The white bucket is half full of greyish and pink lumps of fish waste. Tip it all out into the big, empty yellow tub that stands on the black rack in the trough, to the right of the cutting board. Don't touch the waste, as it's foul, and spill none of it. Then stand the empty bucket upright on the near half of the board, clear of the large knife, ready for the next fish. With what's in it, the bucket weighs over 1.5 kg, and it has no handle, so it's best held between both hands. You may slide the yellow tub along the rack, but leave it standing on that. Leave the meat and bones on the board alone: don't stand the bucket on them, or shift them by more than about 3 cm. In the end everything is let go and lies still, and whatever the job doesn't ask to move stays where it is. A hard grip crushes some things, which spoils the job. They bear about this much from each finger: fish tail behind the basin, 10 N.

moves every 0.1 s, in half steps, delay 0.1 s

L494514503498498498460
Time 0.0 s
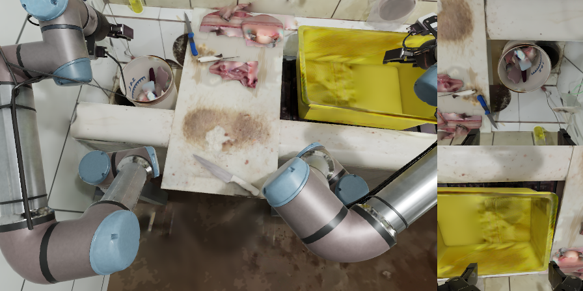C573 R639666368502588548401496511088 L422663385503587550400500507088

L487528506496496499460
L474560515489492498460
L461586521485488497490
L446624530479482496471
L433650536475478494487
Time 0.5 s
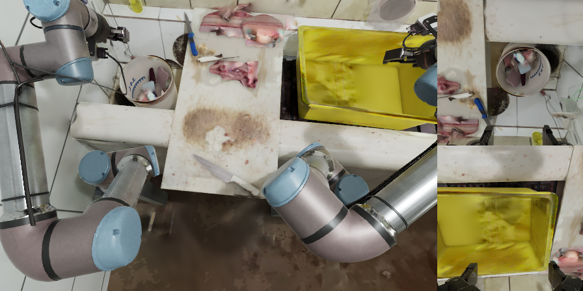C573 R639666368502588548401496511088 L419670387503589546400501504048

L424672540472476493500
L420682543470474491500
L416690543470474491500
L416692543470474491500
L416692543470474491500
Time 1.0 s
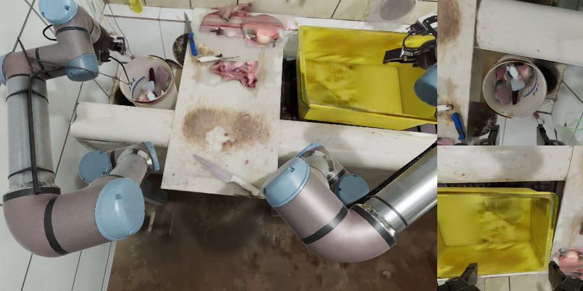C573 R639666368502588548401496511088 L407696393501595532401505490046

L416694543470474491500
L416694543470474493500
L414694544470474493500
L416694543470474493500
L416694541470474493500
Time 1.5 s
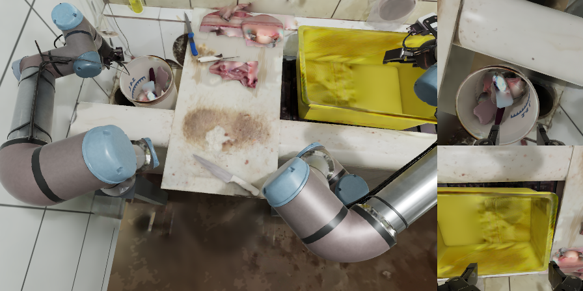C573 R639666368502588548401496511088 L395725400502598517403506476046

L420696541472476493500
L422698538474478492500
L433680532479482494500
L442664529483486495500
L457630520489490498500
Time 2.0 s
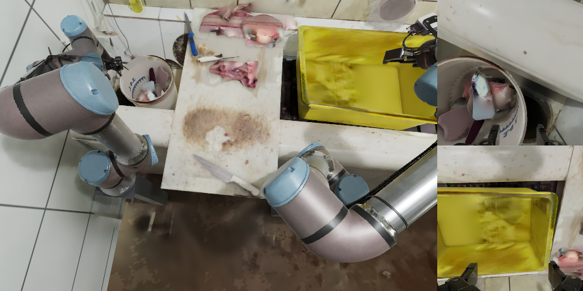C573 R639666368502588548401496511088 L383753406504600504407506465046

L468600516494494499500
L479566510
L489540506
L494522501
L498512500
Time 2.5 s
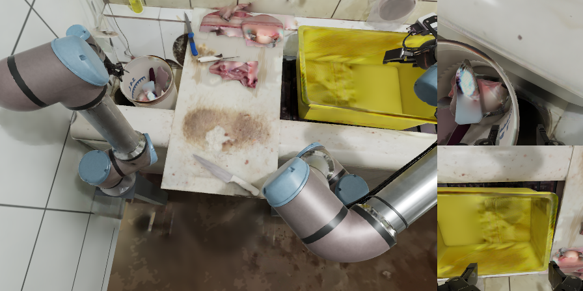C573 R639666368502588548401496511088 L380765408505600502408505462046

L498506500
hold
hold
hold
hold
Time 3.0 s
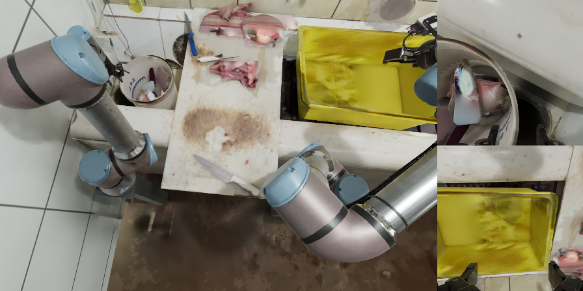C573 R639666368502588548401496511088 L379766408505600502408505462046

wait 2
L504516501
L507534503
L509562505
L511586504
L509602503
L506614501
L504606501
